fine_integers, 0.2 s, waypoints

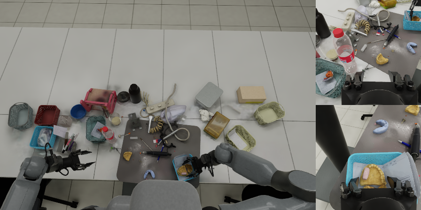R 246 -178 44, -18 54 -82, 95 31 -1, 70. L 279 340 189, 33 -62 -71, -89 -46 0, 59. Camera 73 -24 1303, 43 1 -90, 3 -100 0
24614,-17761,4378,-15355,-21051,-4768,7033,27902,33965,18874,22154,-13391,9111,5943

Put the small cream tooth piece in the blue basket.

24748,-17795,5688,-15267,-21111,-4765,7896,27914,33962,18875,22159,-13391,9119,5986
